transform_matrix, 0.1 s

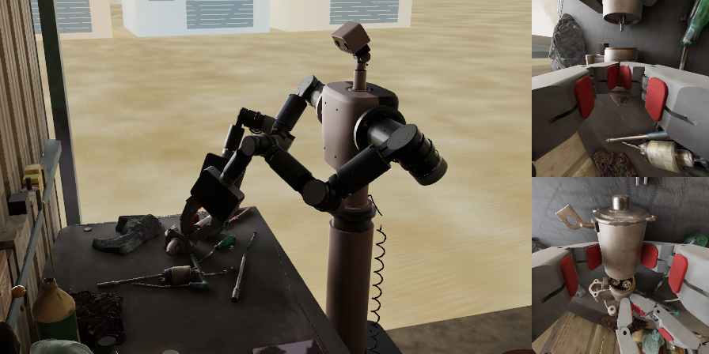R 518 -74 25, 38 17 -91, -69 71 -15, 45. L 577 18 56, 41 -40 -82, -60 56 -58, 11. Base. Camera 742 1662 856, -23 -91 -34, -97 25 0
right matrix: -0.620 -0.688 0.378 0.518 -0.683 0.710 0.172 -0.074 -0.387 -0.151 -0.910 0.025; gripper: 0.045
left matrix: -0.689 -0.595 0.414 0.577 -0.725 0.561 -0.400 0.018 0.006 -0.575 -0.818 0.056; gripper: 0.011
base: 0.000 0.000 0.000

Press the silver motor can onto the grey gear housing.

right matrix: -0.615 -0.693 0.376 0.523 -0.687 0.706 0.175 -0.069 -0.387 -0.150 -0.910 0.025; gripper: 0.043
left matrix: -0.689 -0.594 0.415 0.577 -0.725 0.560 -0.400 0.019 0.005 -0.577 -0.817 0.056
